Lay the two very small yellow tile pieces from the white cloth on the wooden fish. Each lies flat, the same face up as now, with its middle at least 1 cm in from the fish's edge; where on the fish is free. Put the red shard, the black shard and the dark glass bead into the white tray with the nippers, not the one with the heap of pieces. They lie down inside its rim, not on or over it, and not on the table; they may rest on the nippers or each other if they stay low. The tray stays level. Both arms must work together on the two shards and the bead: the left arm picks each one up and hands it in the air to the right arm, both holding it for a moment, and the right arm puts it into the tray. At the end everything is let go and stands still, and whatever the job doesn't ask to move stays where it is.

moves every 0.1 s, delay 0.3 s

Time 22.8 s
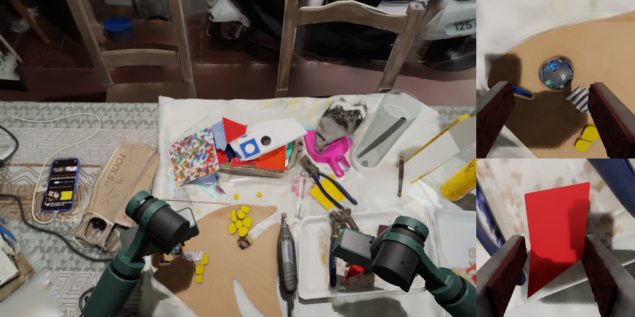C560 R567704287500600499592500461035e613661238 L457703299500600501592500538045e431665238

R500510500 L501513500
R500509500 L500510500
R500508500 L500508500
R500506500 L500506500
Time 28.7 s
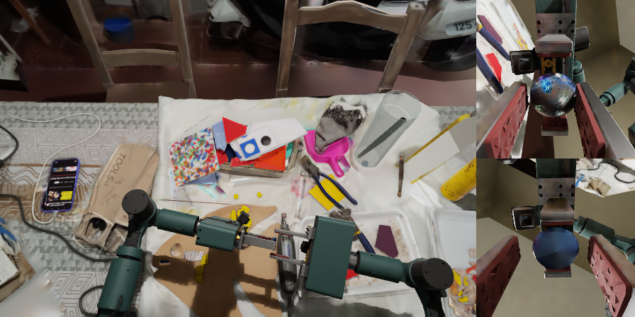C560 R515672294403501522480542411043e587671204 L517673293598500478491410458028e442664236

hold
R500500500500500500460
R500500500500500500460
R500500500500500500471
R500500500500500500472
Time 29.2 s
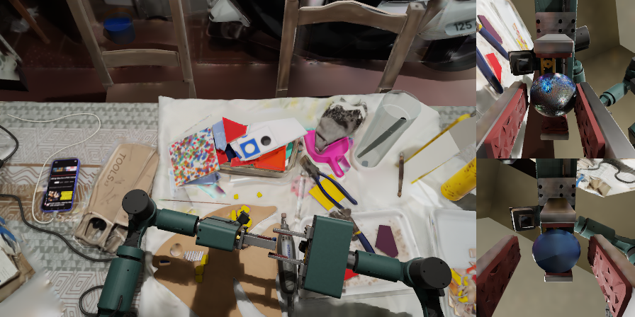C560 R515672294402501522480542411036e587671204 L517673293598500478491410458028e442664236

R500500500500500500472
R500500500500500500472
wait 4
L500500500500500500514
L500500500500500500510
L495500501500500500505
L491500502
R506500499 L482501506500497506500
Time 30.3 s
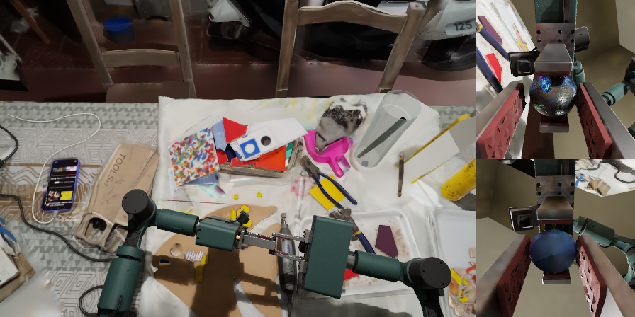C560 R515672294402501522480542411028e587671204 L517673293598500478491410458035e442664236

R512500497 L474502509500494512500
R520501496497501494490 L473505514500492518500
R526503496495502487490 L475508518499491521500
R527505499494503481490 L481509523499491521500
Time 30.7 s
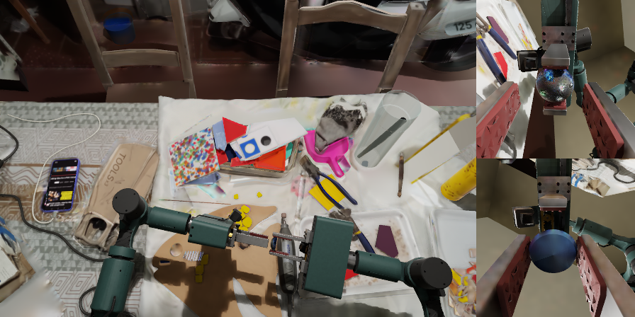C560 R516672293402501522481542411028e588671204 L511673295598506481498409459038e439665236

R528508501492503477490 L485511527499491522500
R527510505492503477490 L489512529500491522500
R526511508493503477490 L493512530500491522500
R524512510493503477490 L495512530499491521500
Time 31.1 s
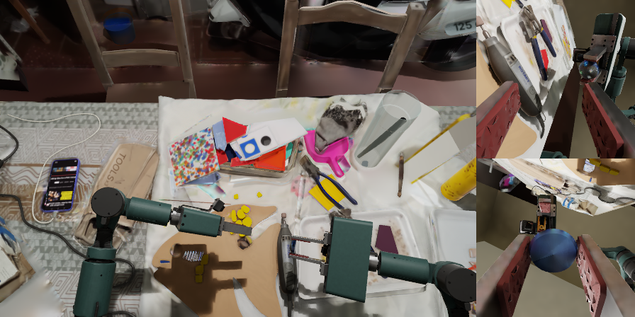C560 R527674292406524524486537408028e591672204 L502677303593536493531412463038e435665237

R523514512492503476490 L495511531500491521500
R521517512492503476490 L496512529500491522500
R520519513492503476490 L497513529500491522500
R516522510492503477490 L497515528500491521500
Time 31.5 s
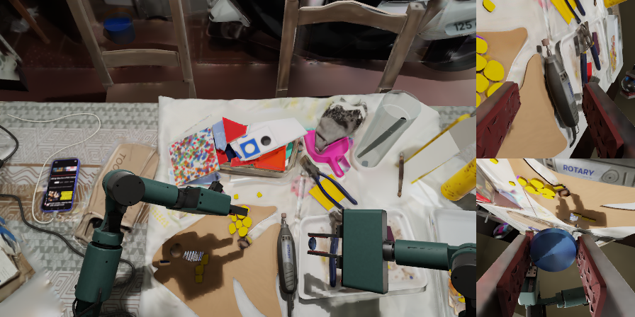C560 R537679295421557523493529404028e595671213 L498682315577564504562427471038e435660244

R514524508492503477490 L495518527499491521500
R510526506492503476490 L497520523499491522500
R507526504492503476490 L498523519500491522500
R504521501492503477490 L499520511500492521500
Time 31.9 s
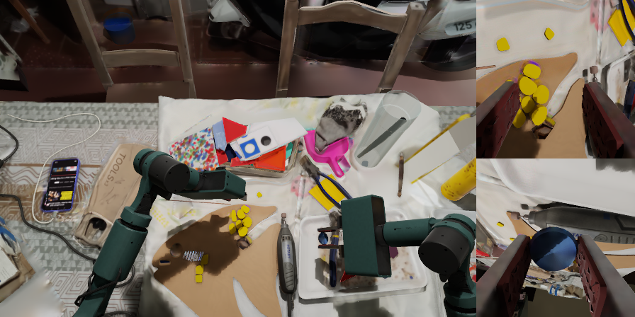C560 R546690300452586515497516401028e595665227 L496691329547587512588455484038e441650253

R503518500492503477490 L499516506499492522500
R502512500493502480490 L500510504499493518500
R501507501494502484490 L500505503500494514500
R501504500497501491490 L501501502501497508500
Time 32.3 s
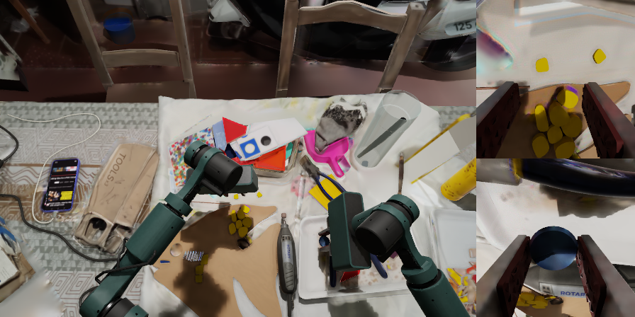C560 R548699301481598506496506400028e591658235 L495700333518597514598482496038e448641258

L502498502
hold
hold
hold
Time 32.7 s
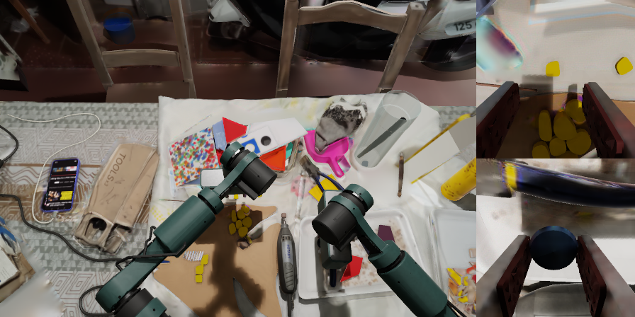C560 R548702301500600500495500400028e586650241 L495702334500599515600499503038e456633261

hold
R500505500 L500506501
R500509500 L501512501
R500510500 L502513501
R500511500 L501513502
R500511500 L501512502
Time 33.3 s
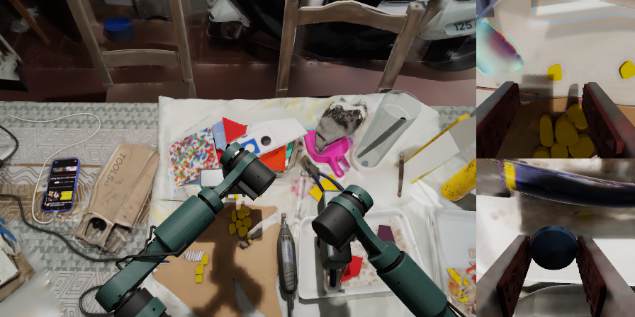C560 R548703301500600500495500400028e586650240 L495705335500599515600500504038e457632261

R500510500 L501512502499500499500
R500509500 L501510502
R500508500 L501506502
R500506500 L501504501
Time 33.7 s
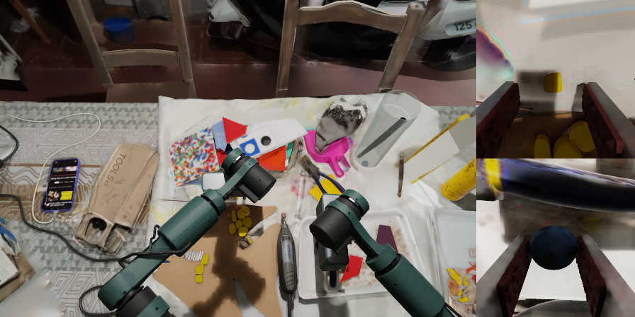C560 R548707301500600500495500400028e586651240 L495710335500599515600500504038e458630261

R500504500 L501503501
hold
hold
Le499505499
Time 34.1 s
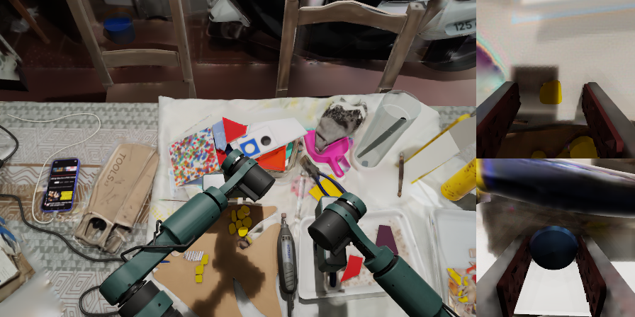C560 R548710301500600500495500400028e586652239 L495712336500599514600499504038e460625263

Le499505499
hold
hold
hold
